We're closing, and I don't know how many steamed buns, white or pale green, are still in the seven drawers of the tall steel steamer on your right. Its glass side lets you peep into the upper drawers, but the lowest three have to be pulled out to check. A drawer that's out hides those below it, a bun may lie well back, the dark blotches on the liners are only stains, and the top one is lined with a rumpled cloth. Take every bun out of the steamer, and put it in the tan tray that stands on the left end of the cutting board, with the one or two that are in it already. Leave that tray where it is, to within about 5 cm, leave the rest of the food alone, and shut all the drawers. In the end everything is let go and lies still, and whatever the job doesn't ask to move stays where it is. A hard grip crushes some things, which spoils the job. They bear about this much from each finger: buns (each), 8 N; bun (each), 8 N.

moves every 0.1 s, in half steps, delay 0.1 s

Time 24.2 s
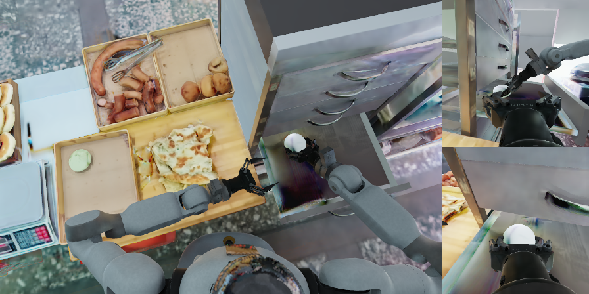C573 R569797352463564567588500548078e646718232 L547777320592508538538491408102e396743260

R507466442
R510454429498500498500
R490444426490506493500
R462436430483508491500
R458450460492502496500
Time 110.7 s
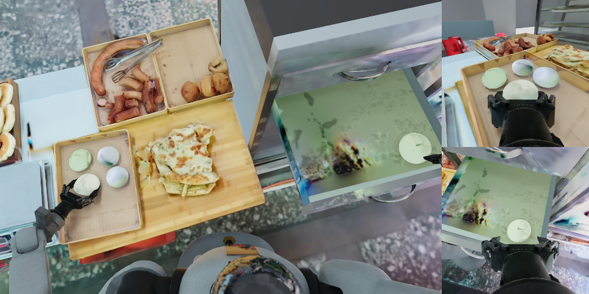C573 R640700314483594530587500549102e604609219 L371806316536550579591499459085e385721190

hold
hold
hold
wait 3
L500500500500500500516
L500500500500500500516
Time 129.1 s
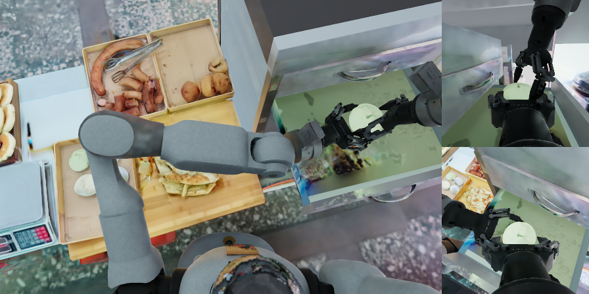C573 R590691330477594526575500566101e586602225 L596688331590521538539500408084e439650306

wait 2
R506474494
R513448485
R521418485
R523402483
R518436495e505502484
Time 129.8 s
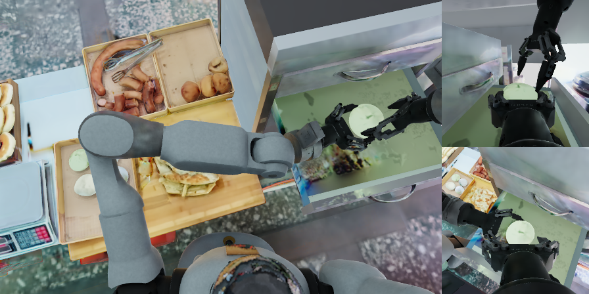C573 R592680326476594525575502566101e585602223 L596688331590521538539500408084e439650306

R510478503e514504491
hold
hold
hold
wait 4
R502500500500500500460 L472500494
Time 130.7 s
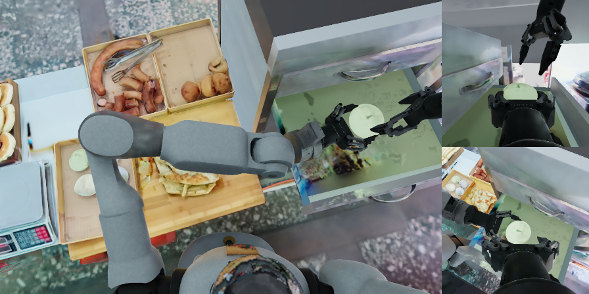C573 R594674326477594526575500566101e585602221 L596688331590521538539500408084e437650306

R502500500500500500460 L441500487
R500500500500500500460 L431502484
R500498500500500500460 L435506480
R500498500500500500460 L435506478
R500500500500500500460 L435506480
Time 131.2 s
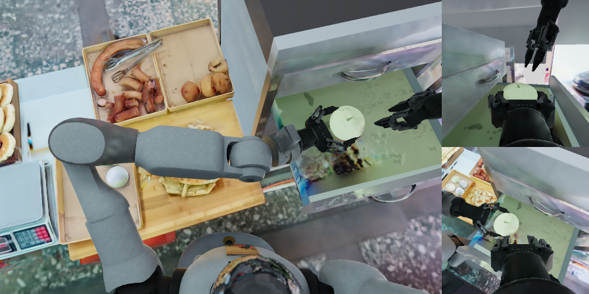C573 R594674326477594526575500566041e585602221 L581687329590520539540500408084e424650302

R500500500500500500467 L433506480
R500500500500500500481 L433506480
R500500500500500500495 L435506480e428522464
L435506478e428526460
L433504478
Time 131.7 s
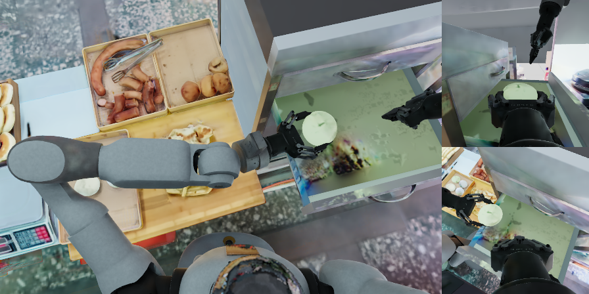C573 R594674326477594526575500566000e585602221 L564688325590520539540501408084e406653292

L435504480498504500500
L433508484
L431508490
L433510488
R515508479508506506500 L433510492500498502500
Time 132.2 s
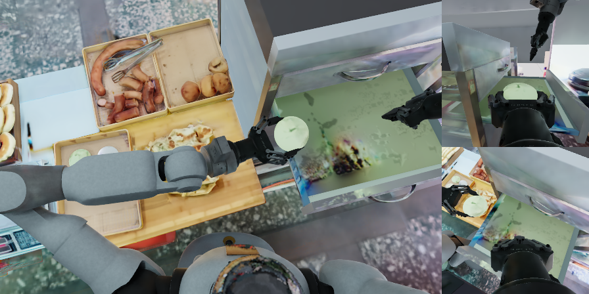C573 R594674326477594526575500566000e586602219 L546688322591520537538500408084e388660278

R530514458517512511500 L432514496
R533520446517514515500 L436514495
R531522444517512515500 L434518502498498500500
R533522442519512513500 L432520506498496502500
R531522444517514513500e505538412 L436520507
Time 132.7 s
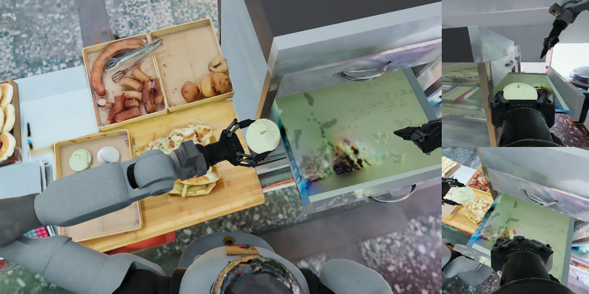C573 R602677316473587542582498558000e591608201 L528691322589521539540501408084e375670260

R527520440515512513500e498538418 L438520509498496500500
R531520438515510513500 L437524515
R531518438515510511500 L437526517498496502500
R527516436511508509500 L437530523498494502500
R522512433508506506500 L437530523498494500500
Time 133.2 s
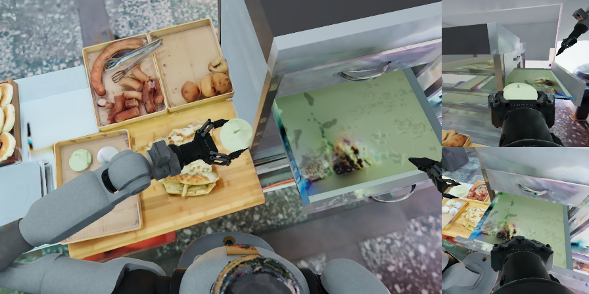C573 R610682301469577556587500549000e591619180 L512697325588523542543501410084e369680243

R522508433506506504500 L439532523496494500500
R519520437e491550442 L437530525496494502500
R515530439e499552446 L437530523496494502500
R507530444 L437530523498492500500
R504548464 L439534519498494502500
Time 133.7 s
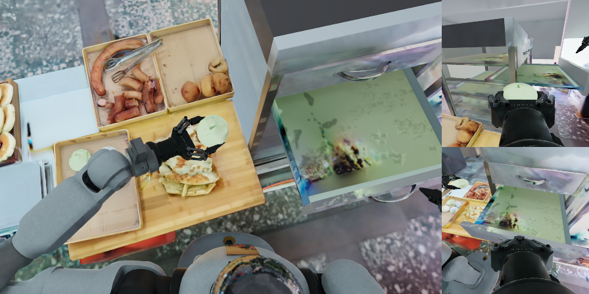C573 R615687284469575559588499547000e589630167 L496704331585524546547501412084e367688231

R503564482 L437536517496494502500
R497572488e523540477 L437534519496494500500
R492568504e533536484 L437538513496494500500
R487562521 L436540509496492502500
R487560523 L440540507496492502500
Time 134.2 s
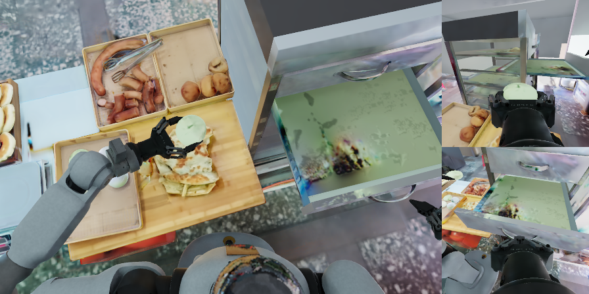C573 R617702281470575560589499546000e592637162 L480712334582527550552501414084e368694220

R487536525 L442540503496494502500
R486516529 L440544501496494502500
R488506529 L442542499498494502500
R487504527 L444544493496494502500
R489504527 L443546489496492502500
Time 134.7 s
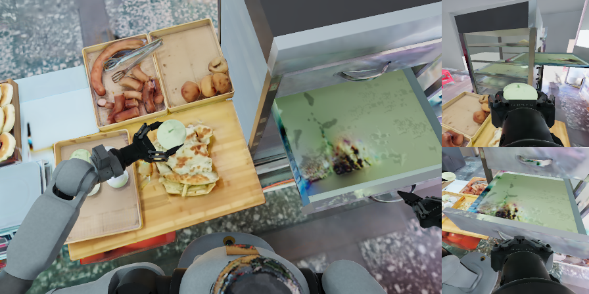C573 R615709288469574559589500546000e599638165 L465722334579530554557501418084e370698210

R489502527 L445546489496492502500
R484502545 L449548485496494502500
R479502563 L449548483496494502500
R478502571 L449550481494494502500
R478502571 L453550477494494502500
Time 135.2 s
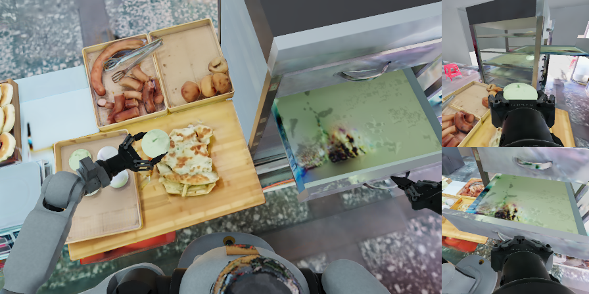C573 R612709299470575559589500546000e607635172 L451733331574533558562500421084e374700199

R478502571e540472564 L454550472496494504500e520516457
R478502569e532466568 L456550470496494504500e522516459
R480502569 L458546472496494502500
R480502571 L458550468494494502500
R480502571 L458552466494494502500
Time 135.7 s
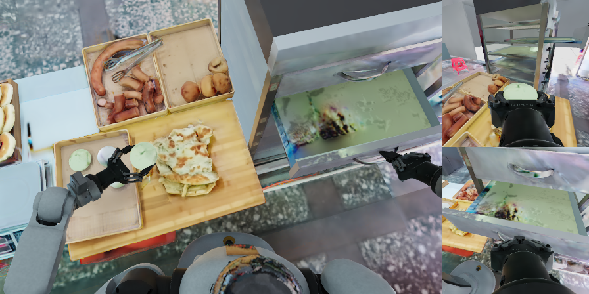C573 R607710317469575559589500546000e617630187 L439745324570538561566500425084e378702189

R480502571e520472575 L458550466496494502500
R480500571e510466580 L458552466496494502500
R480502569 L458552466494494502500
R482500571 L460552466494494502500
R480500573 L458552466494494504500
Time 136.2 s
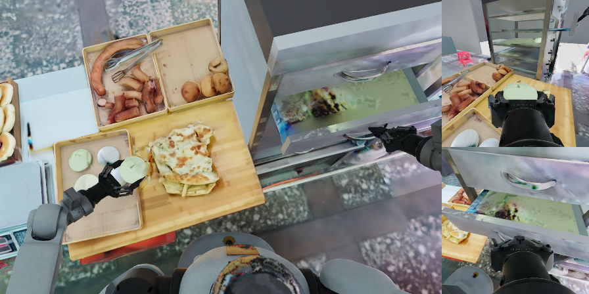C573 R602710335469575559589500546000e623626205 L429757316565541564570500429084e383702181

R482500573e500478580 L458552464494494504500
R482500573e490474581 L460550466496494502500
R484502573 L460552464496494502500
R484500573 L458554464494494502500
R486500565 L460556466494494502500
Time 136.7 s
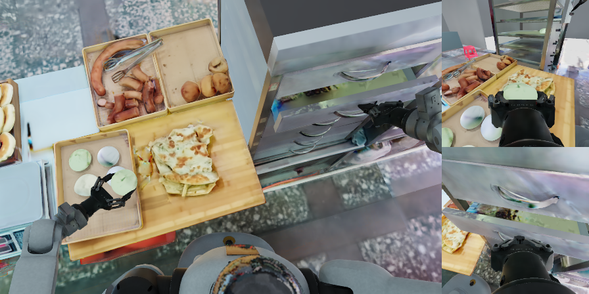C573 R598710353469575559588500547000e624623224 L418770308560545566574500433084e387701176

R487500557 L462558468494494502500
R489500551e481486555 L464558468496494502500
R492494538e476482541 L469564474496496502500e506518498
R495490526 L475570479496496502500
R497486522 L479566485
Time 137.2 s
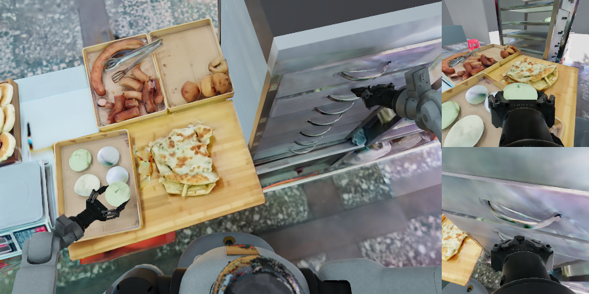C573 R595711364469575558588500547000e621620237 L409784301556549567577500436084e388703174

R497482522 L487568491
R497480520 L494570496
R495482518e477484513 L500562496
R497486514e475482513 L498544496
R502486496 L498528498
